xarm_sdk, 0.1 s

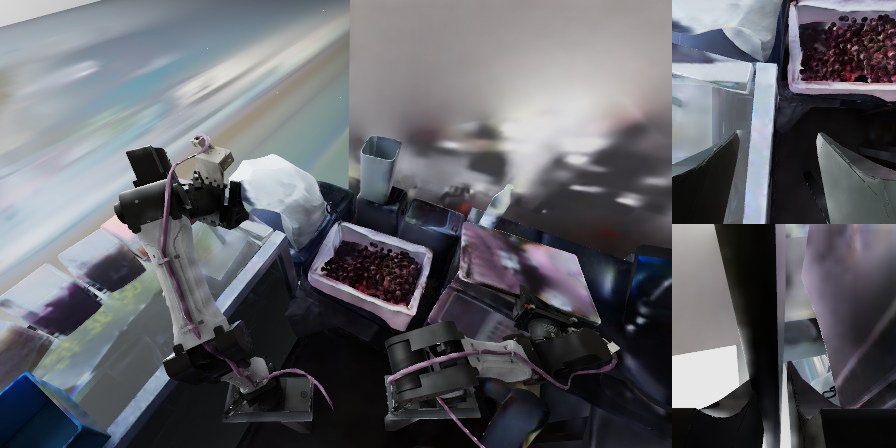R 185 -438 460, 88 -43 -21, -18 10 -98, 13. L 319 262 642, 74 -36 -57, -42 -91 2, 58. Camera -126 17 1119, 64 1 -77, -1 -100 -3
right.set_servo_cartesian([185.1, -437.7, 460.2, -102.1, 0.7, -116.2])
right.set_gripper_position(127)
left.set_servo_cartesian([319.2, 261.8, 642.5, 178.5, -55.0, -23.9])
left.set_gripper_position(569)

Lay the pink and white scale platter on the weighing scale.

right.set_servo_cartesian([185.1, -437.8, 435.0, -102.6, 0.7, -115.8])
right.set_gripper_position(0)
left.set_servo_cartesian([319.4, 261.6, 642.6, 178.5, -55.0, -24.0])
left.set_gripper_position(567)
